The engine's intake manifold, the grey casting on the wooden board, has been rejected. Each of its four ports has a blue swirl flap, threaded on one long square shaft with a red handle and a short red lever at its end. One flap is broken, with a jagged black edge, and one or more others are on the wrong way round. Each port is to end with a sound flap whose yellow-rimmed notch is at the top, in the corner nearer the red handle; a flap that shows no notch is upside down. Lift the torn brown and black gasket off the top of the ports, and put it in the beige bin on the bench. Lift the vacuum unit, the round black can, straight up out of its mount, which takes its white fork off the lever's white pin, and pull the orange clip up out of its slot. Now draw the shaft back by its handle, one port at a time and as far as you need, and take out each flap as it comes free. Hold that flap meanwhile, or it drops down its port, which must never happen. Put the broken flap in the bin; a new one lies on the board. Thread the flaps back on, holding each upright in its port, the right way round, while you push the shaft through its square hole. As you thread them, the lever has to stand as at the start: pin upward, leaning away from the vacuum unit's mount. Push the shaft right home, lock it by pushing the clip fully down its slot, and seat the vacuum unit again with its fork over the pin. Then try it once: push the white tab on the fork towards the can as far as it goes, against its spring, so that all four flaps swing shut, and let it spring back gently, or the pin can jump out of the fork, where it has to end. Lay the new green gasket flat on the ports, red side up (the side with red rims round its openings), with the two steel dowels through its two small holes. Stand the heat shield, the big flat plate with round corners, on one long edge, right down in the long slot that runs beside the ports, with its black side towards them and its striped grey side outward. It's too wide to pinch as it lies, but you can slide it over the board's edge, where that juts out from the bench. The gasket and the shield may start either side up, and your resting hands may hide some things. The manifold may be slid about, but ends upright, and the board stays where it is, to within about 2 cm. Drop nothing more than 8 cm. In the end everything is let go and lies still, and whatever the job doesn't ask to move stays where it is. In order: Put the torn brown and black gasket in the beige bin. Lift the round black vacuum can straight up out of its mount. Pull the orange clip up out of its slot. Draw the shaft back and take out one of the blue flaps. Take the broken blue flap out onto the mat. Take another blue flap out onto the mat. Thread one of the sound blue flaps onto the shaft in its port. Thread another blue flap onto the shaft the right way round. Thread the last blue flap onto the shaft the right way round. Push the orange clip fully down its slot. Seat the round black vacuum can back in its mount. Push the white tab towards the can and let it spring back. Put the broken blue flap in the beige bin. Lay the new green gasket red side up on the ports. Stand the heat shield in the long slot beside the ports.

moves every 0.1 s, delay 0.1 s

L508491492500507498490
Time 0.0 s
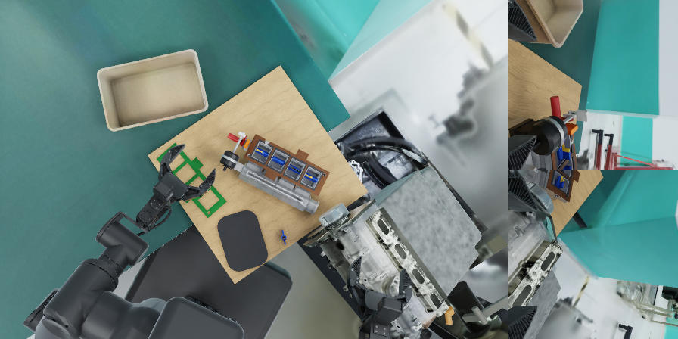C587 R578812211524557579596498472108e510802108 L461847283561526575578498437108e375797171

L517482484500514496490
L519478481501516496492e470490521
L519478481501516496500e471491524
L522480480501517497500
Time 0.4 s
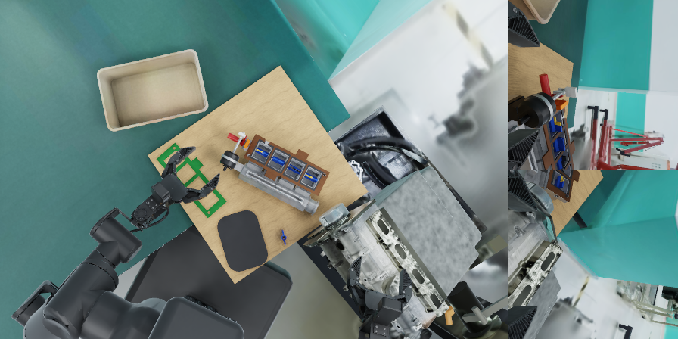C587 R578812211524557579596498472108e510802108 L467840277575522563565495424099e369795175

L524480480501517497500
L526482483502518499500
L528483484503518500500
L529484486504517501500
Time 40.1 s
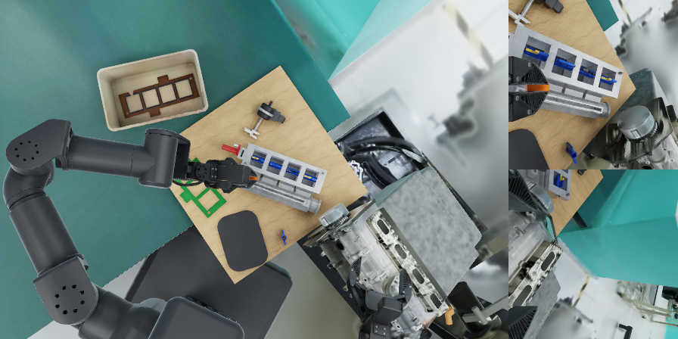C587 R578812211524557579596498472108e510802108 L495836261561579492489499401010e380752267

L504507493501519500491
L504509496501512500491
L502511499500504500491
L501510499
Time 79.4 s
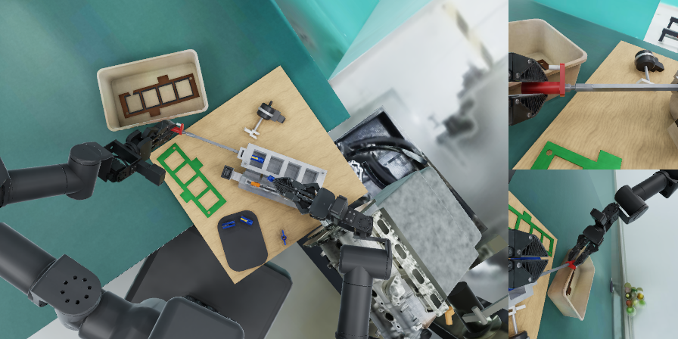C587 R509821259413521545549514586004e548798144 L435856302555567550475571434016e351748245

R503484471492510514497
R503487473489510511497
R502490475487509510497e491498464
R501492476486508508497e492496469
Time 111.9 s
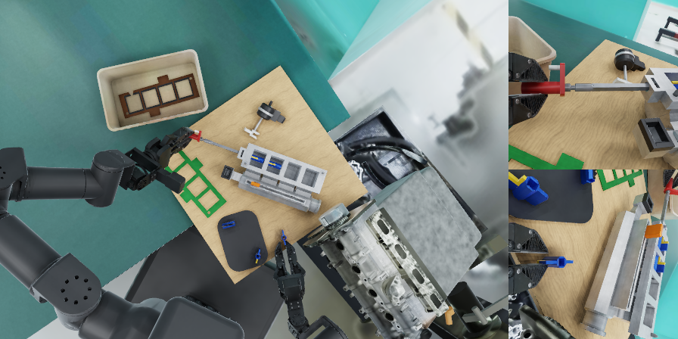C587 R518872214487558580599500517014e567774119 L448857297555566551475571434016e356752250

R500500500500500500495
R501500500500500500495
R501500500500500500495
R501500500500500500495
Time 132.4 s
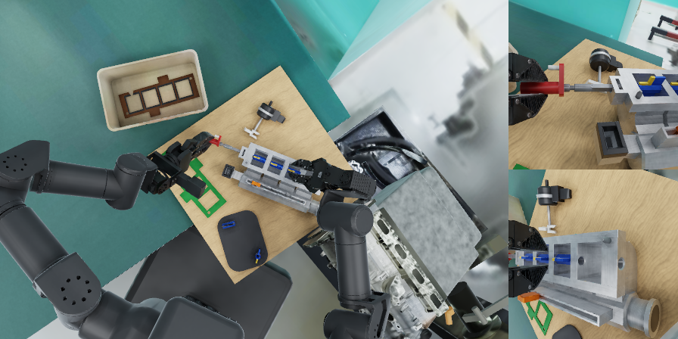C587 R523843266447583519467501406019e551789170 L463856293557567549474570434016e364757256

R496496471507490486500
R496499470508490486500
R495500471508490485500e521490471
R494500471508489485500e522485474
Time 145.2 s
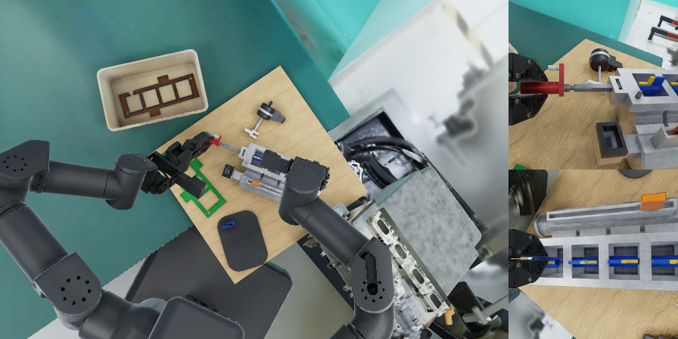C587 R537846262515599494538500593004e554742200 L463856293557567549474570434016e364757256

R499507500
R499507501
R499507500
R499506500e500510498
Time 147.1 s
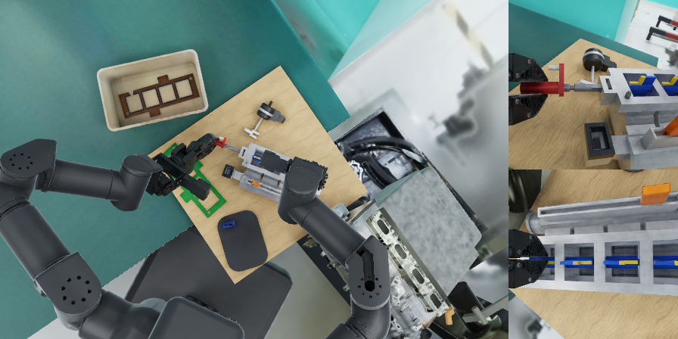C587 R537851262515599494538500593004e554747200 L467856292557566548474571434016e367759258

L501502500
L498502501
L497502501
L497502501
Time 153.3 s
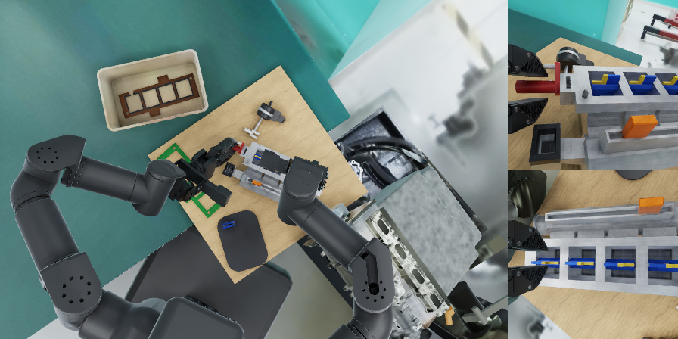C587 R536845261515599494538500592019e555745199 L480857288558566548472571435030e377764262

R497489497501510510540 L482480487500499501500
R498490499501508509540 L483481489
R496493499501509510540 L490483492494497500494
R494493497501512513540 L490484493488495501494
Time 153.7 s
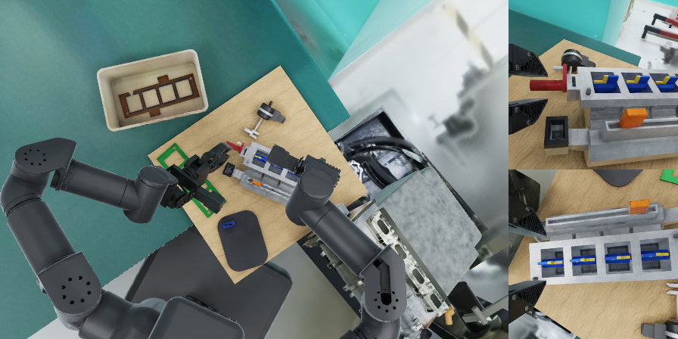C587 R535840261503600494548504588064e559745195 L475852282557568546472569433030e372761261

R496492498501514514530 L498481495486496501495
R495492498501514514516 L505483494485497500500
R495492498501514513506 L512485493484499499500
R496491498501514513500 L515487491484501498500
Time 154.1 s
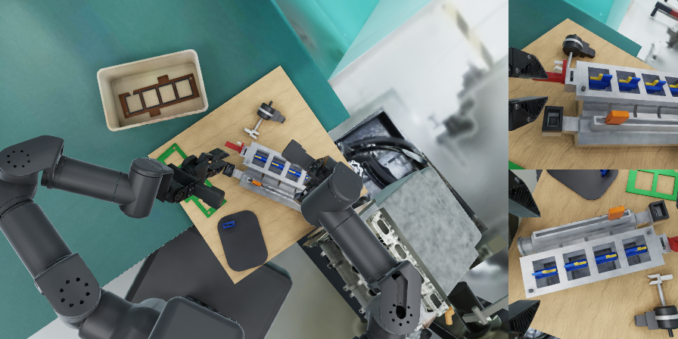C587 R533837260483599497562513578099e564748189 L475847277553579531474550417025e370756261

R495491498501513514500 L517489491485502498500
R495492498501514514500 L518491489485502499500
R496492498501514514500 L523492488485504499500
R495492498501514514500 L526493487486505498500
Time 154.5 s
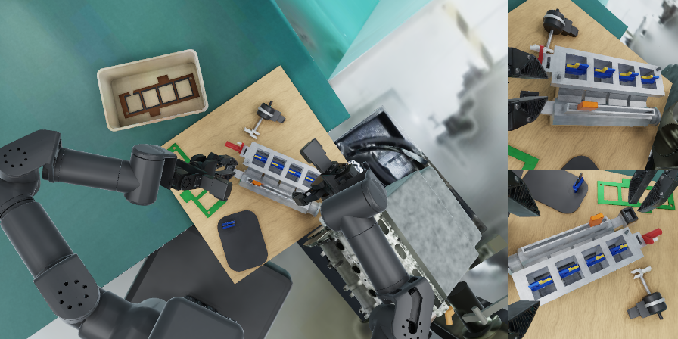C587 R531833259465593503572525565100e568753182 L482844269555583508471528408025e372755262

R496492497501514514500 L526495487486505498500e516509506
R495492497501514514500 L525496485485506499500e518511506
R496492498501514514500 L525498484485506499500
R495492498501513514500 L526498484486506499500
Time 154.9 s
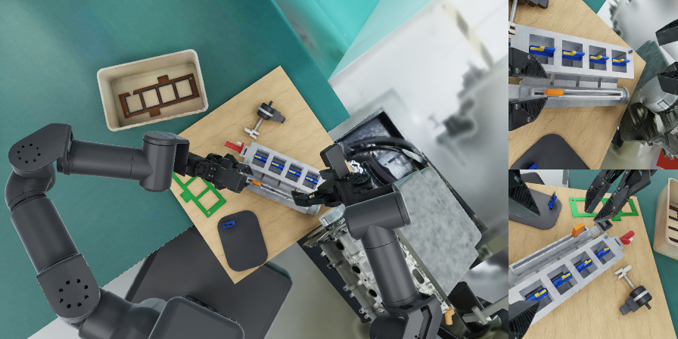C587 R529830258449585514577539550100e570760174 L492842261557581485463508407025e379757265

R496492497500513514500 L515500492493503499500
R497492497500514514500 L505500501
R497492498501514514500 L499501503
R497493497501514514500e504510474 L499501503
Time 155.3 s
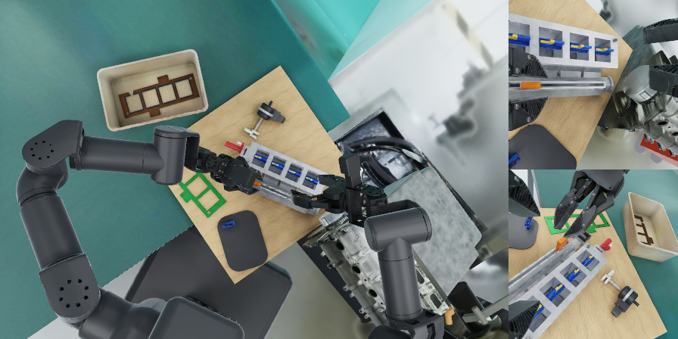C587 R527826258437573525576553536100e571766166 L498841258557578475459500409025e384759267

R496493497501514514500e504507473 L499501503
R499494497500514513500 L499501503
R497493496500513514500 L499501503
R497493497501513514500 L499501502
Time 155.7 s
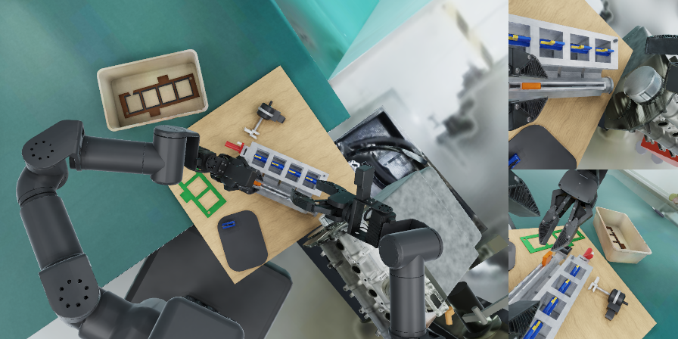C587 R525822257430559540570568523100e572770156 L498841258557578475460500409025e384759267

R497494497501514513500
R496494496500514514500
R496494495500513514500
R497495495500513514500
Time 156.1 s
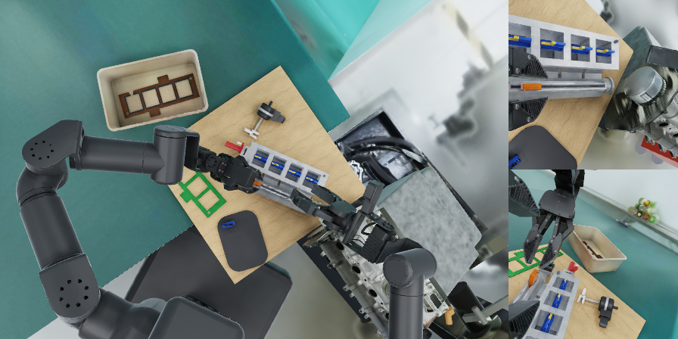C587 R524818257429544555558580511100e571774144 L498841258557578475460500408025e384759267

R498498496500508508500
R498499496500507507500
R497494499501508508500
R497498496500508508500
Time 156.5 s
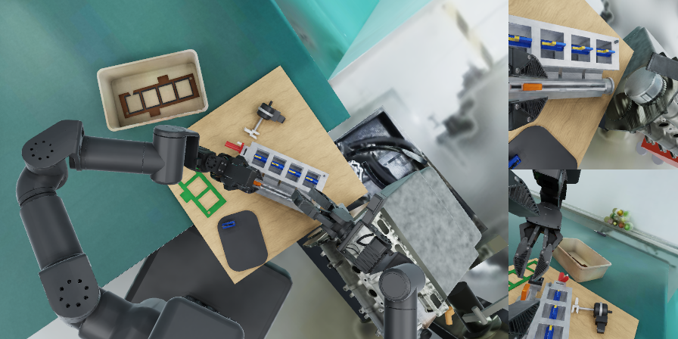C587 R523815256431534564548587505100e569777136 L497842258557578475460500408025e384759267

R497497497500508508500
R497496497500509509500
R497496497500509509500
R497499497500505506500
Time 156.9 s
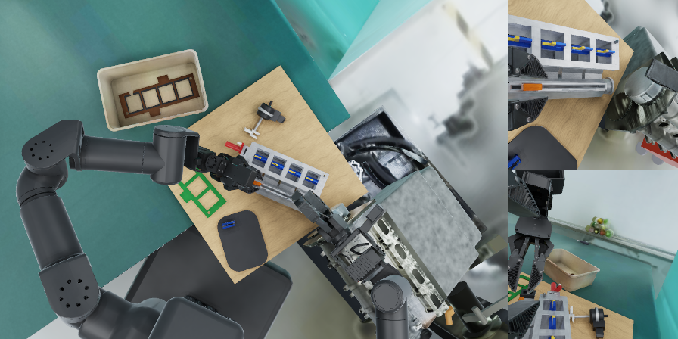C587 R522813255436525573538593501100e567778129 L497842258557578475460500408025e384759267

R498501498e495505496
Re496505499
hold
hold
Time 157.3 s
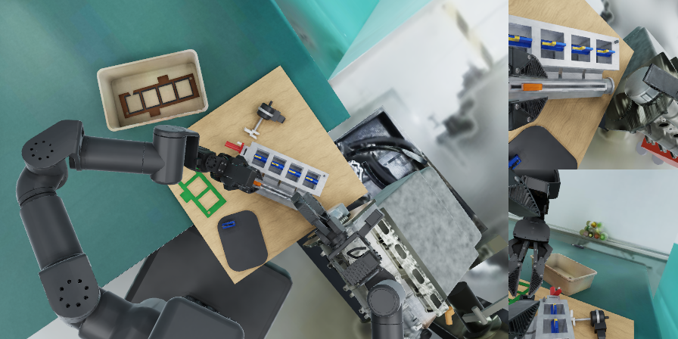C587 R521813255438523575534594500100e565779126 L497842258557579475460500408025e384759267

hold
hold
L500507500
L500512500
L501514498
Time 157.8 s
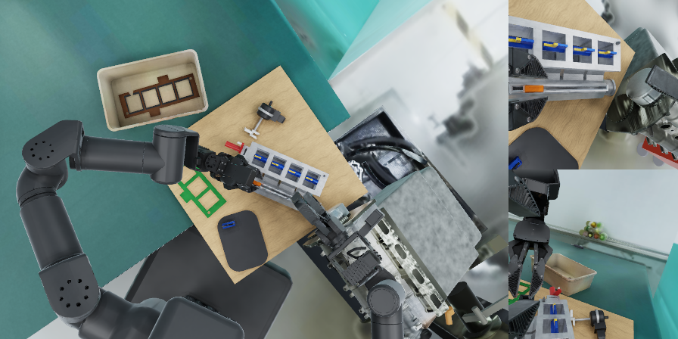C587 R521813255438523575534594500100e565780126 L497843259557579476460501408025e384760267

L502508497
L501507497
L502507498
L501508498
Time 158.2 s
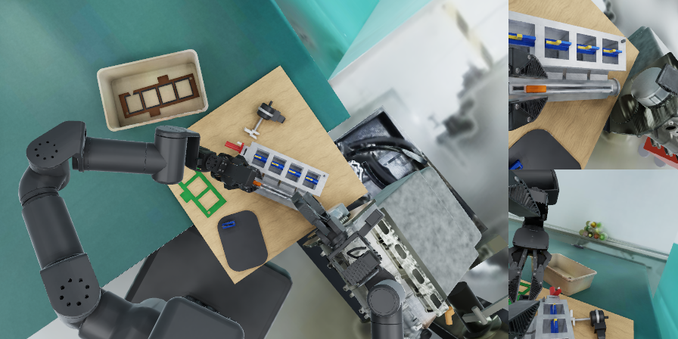C587 R521813255438523575534594500100e565780126 L497847259557579476460500408025e385761266

L502507498
L501507498
L502507497
L501504497
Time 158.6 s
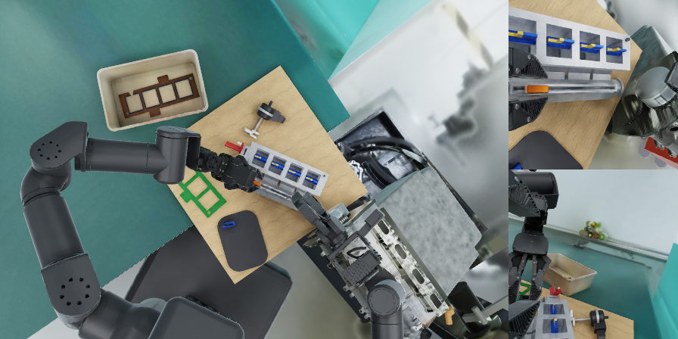C587 R521813255438523575534594500100e565780126 L497850259557579476460500408025e385762266

L502501497
L502500498
L502500498
L501500498
L501499498
hold
L501500499499500500492
L501500499499500500492
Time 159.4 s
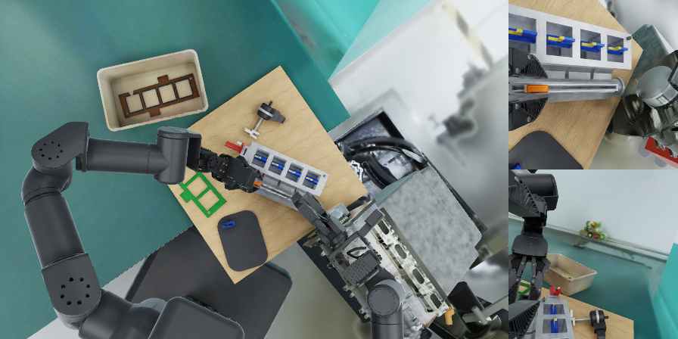C587 R521813255438523575534594500100e565780126 L497851259557579476460500408024e386763266

L501499498500500500486
L501499498500500500488
L501499498499500500490
L501499499500500500492
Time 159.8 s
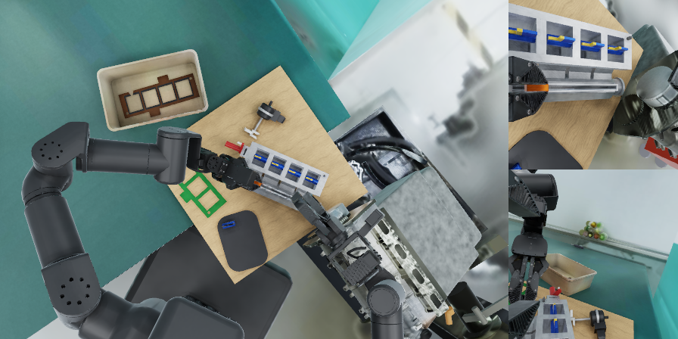C587 R521813255438523575534594500100e565780126 L497851259557579476461500408010e386763266

L501499499500501500495
L501499499500501500495
hold
hold
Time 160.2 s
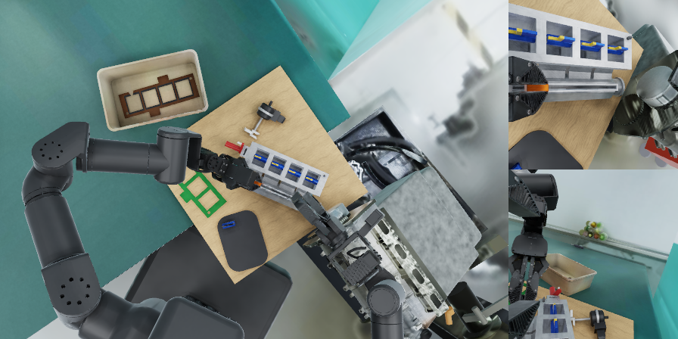C587 R521813255438523575534594500100e565780126 L498851259556579475460500408010e385763266

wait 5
L500486500
L499471500
L496469505499493499491
L493477510499485499491
L489486513499482500491
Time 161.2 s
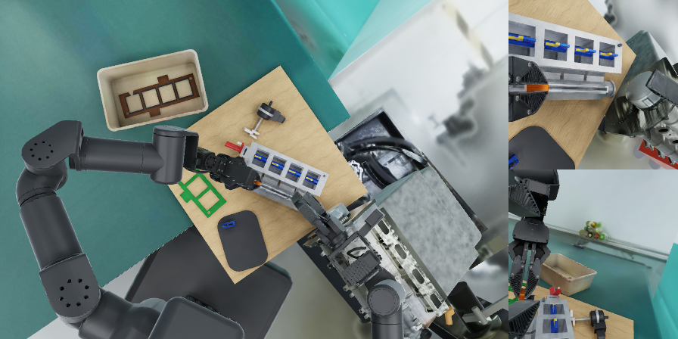C587 R521813255438523575534594500100e565780126 L497842260558578479467499406010e383759266

L489490510498482500491
L488493511498482500491
L488493511499482500491
L489494511499481500491
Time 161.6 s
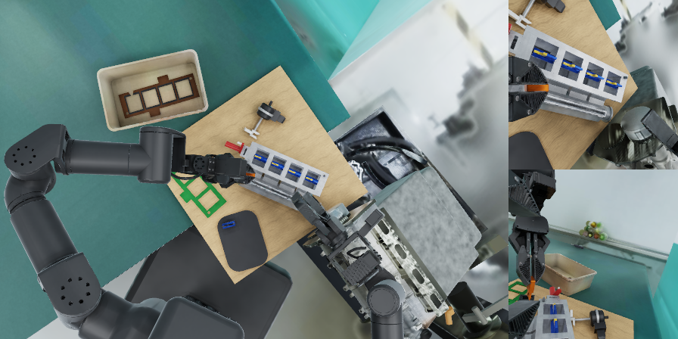C587 R521813255438523575534594500100e565780126 L493837265562578493493496400010e376758264

L491495510499481500491
L492497510499482501491
L494496509499482501491e495509493
L495496510499481500491e496510493
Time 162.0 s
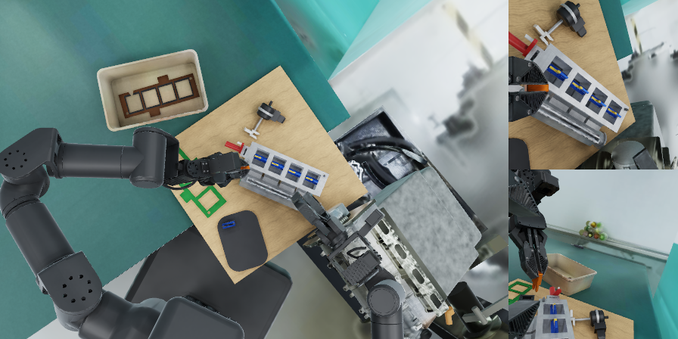C587 R521813255438523575534594500100e565780126 L489835270561579510521496402010e373759262

L495498508499481500491
L497500507500482501491
L498500507500482501491
L500500506499482500491
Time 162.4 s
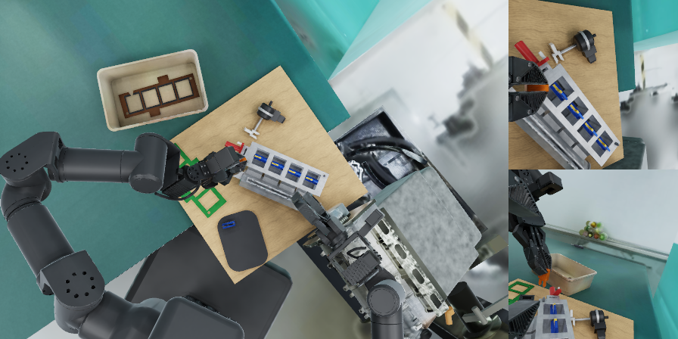C587 R521813255438523575534594500100e565780126 L487835275555579526548496412010e373762260

L500501506500482500491
L501502505500482501491
L501502504500482501491
L502503506500482500491
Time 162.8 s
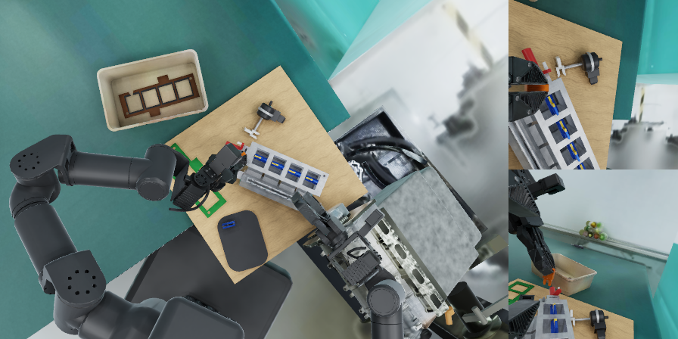C587 R521813255438523575534594500100e565780126 L487835278545580541570497428010e376768259

L503505506500482500491
L503506506501481501491
L504506505501481501491e523527492
L503510502500488500491
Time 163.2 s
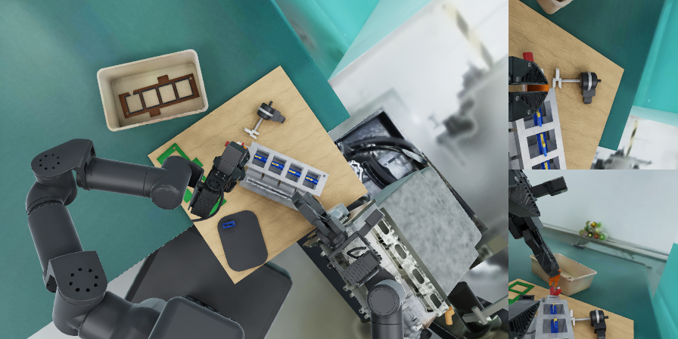C587 R521813255438523575534594500100e565780126 L488836282531579553586500450010e383775258

L502512500499495500491
L499511501500497501491
L499509500
L498510499500498500491
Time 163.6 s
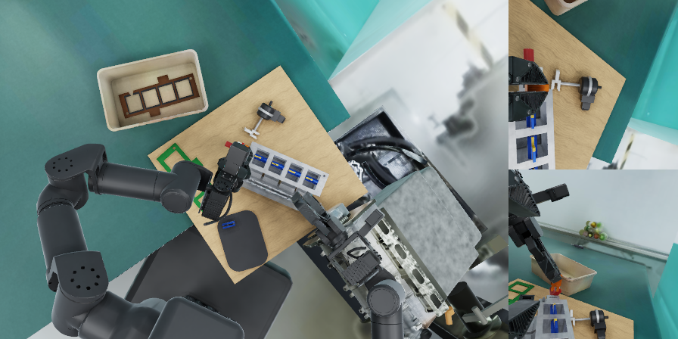C587 R521813255438523575534594500100e565780126 L489839283527579555590500457010e387781256

L499509500500497500491
L500509499
L499506499
L499504499
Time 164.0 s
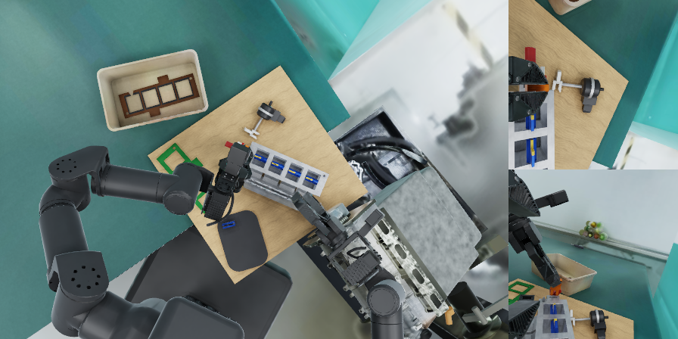C587 R521813255438523575534594500100e565780126 L489842283525579556591500459010e388782255

L499502499
hold
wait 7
L499501500500499500491
L499501500499498500491
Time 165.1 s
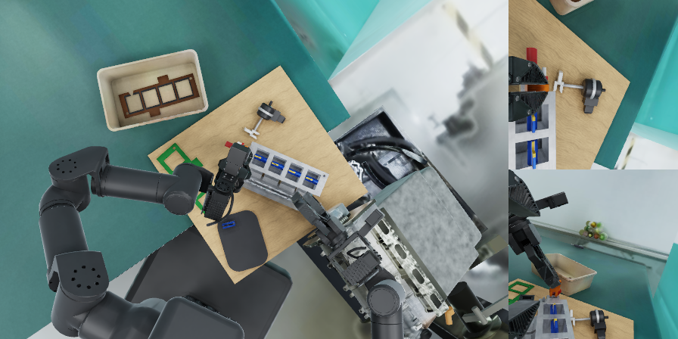C587 R521813255438523575534594500100e565780126 L489843283525579556592500460010e388783255

hold
hold
hold
hold
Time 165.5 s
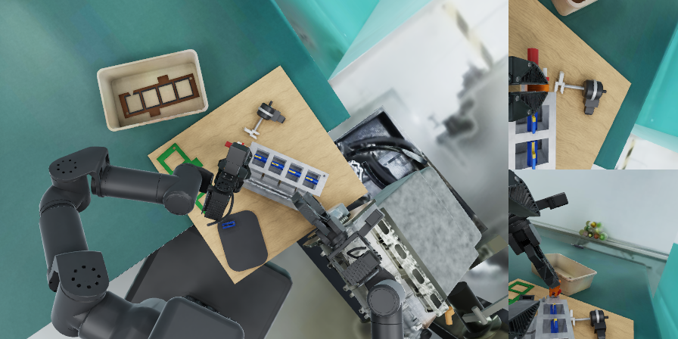C587 R521813255438523575534594500100e565780126 L488843283524579556592499461010e388783255

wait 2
L500503500
L500506500
L500508500
L500509499
L500509499
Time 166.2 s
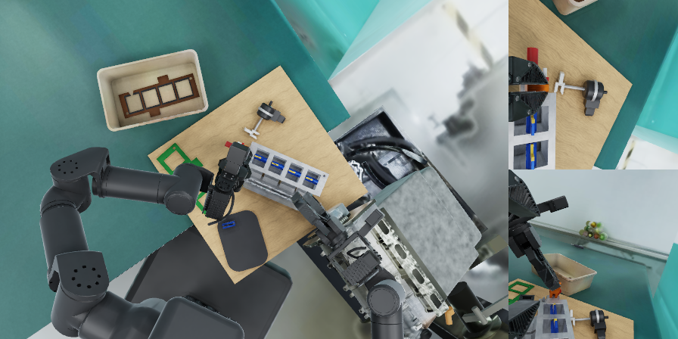C587 R521813255438523575534594500100e565780126 L488845283524579556592499461010e389783255

L500509499
L500509499
L500508499
L500508499
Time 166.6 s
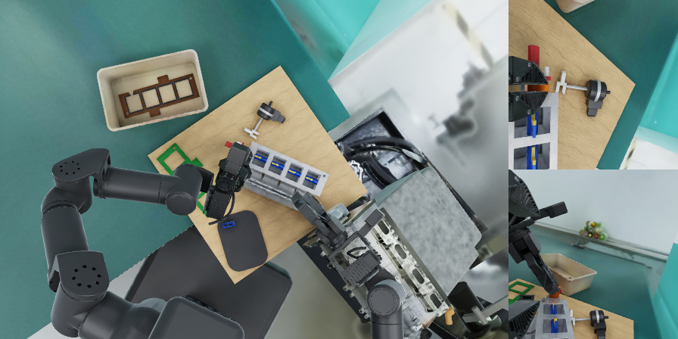C587 R521813255438523575534594500100e565780126 L489848283524579556592499461010e389784254

L500506499
L500505499
L500500500
hold
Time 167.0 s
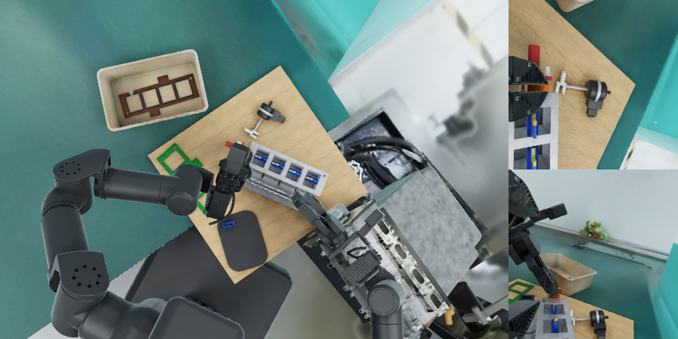C587 R521813255438523575534594500100e565780126 L489849283524579556592499462010e389785254

hold
hold
hold
L500501500501500500514
L500501500501500500507
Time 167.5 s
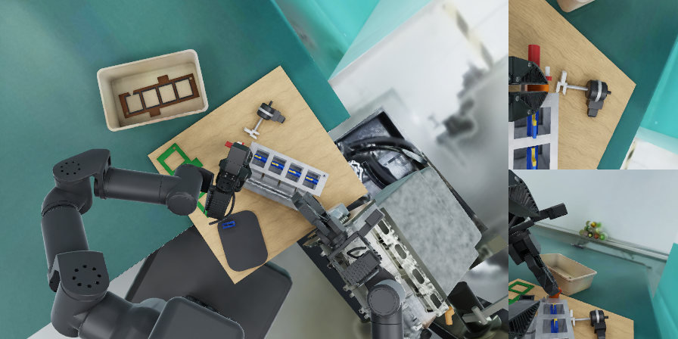C587 R521813255438523575534594500100e565780126 L489849283524579556592499462010e389785254

L500501500500500500505
hold
hold
hold
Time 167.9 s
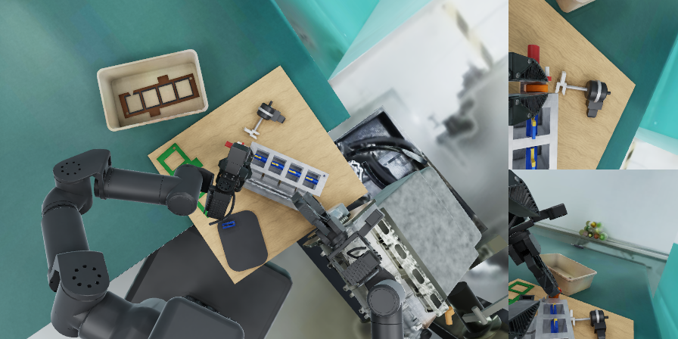C587 R521813255438523575534594500100e565780126 L489849284524579557592500462017e389784254

L499485496
L497469493
L500467501497496497540
L501476509493492495540
L501490517490488494534
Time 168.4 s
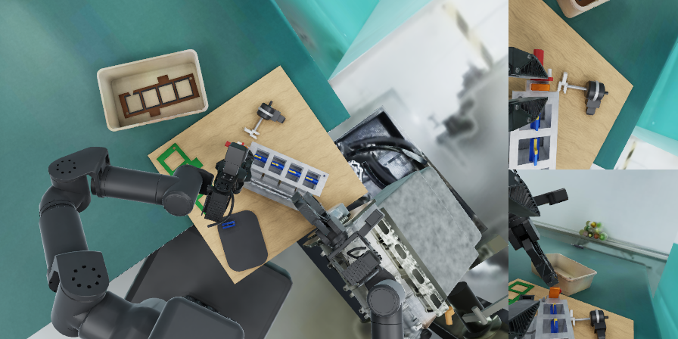C587 R521813255438523575534594500100e565780126 L488840282523581553594496466035e388783255

L502499521489487494516
L503504522489486493506
L503504522489486493500
L502505520488486494500e505496505
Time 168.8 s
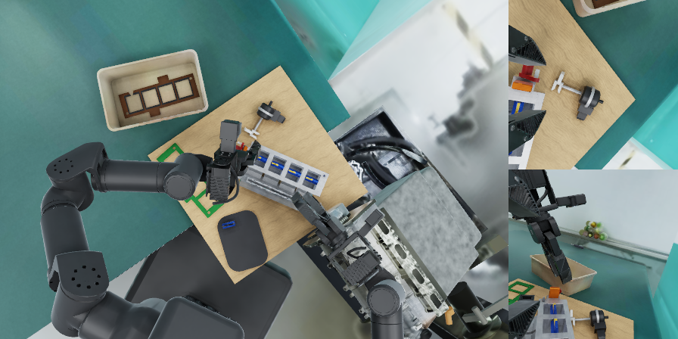C587 R521813255438523575534594500100e565780126 L489840289521588543597483485060e389782256

L502506520487486494500e506495506
L504504521488486493500
L504504521489486493500
L504505519488486494500
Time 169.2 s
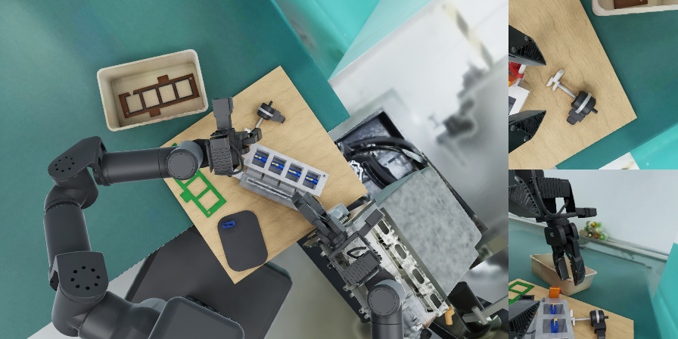C587 R521813255438523575534594500100e565780126 L490843296522593530596474509060e392782257

L503507518488486494500
L504507519488486494500
L504507519488486494500e510496505
L505507518488486494500e511496506
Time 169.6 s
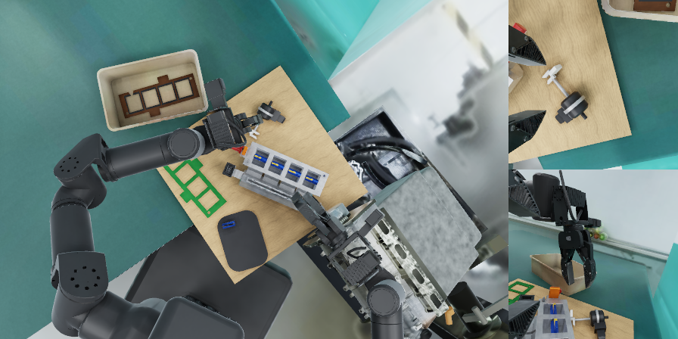C587 R521813255438523575534594500100e565780126 L491847302526595517590470533060e396783258

L505506519489486494500
L506507516488486494500
L506507516488486494500
L507508516488486494500
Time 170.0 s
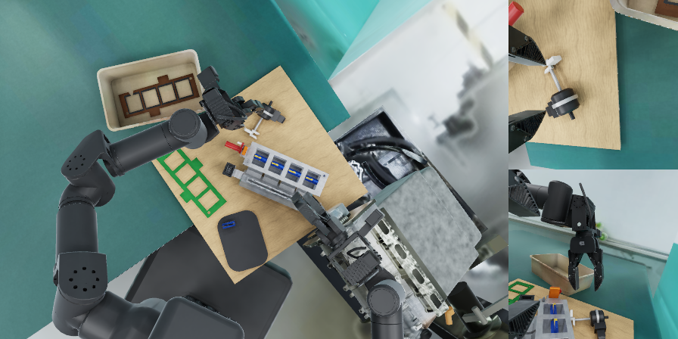C587 R521813255438523575534594500100e565780126 L493850308531595505578471555060e401782259

L507509515488486494500
L507509513489487495500
L506507510491489496500
L506505508493491496500
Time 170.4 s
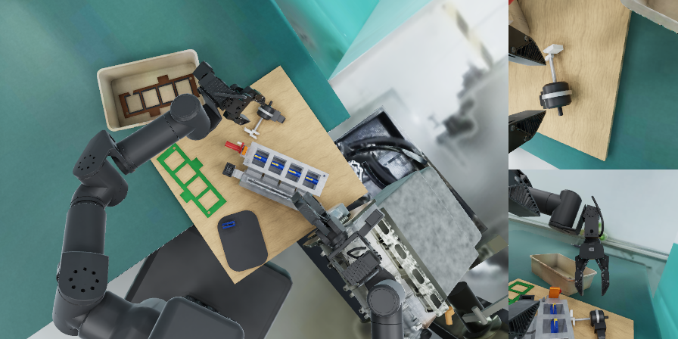C587 R521813255438523575534594500100e565780126 L496855312538592496565477573060e408783259

L503502506496495498500
L502502505497496499500
L504502504496495498500
L505504504495494498500
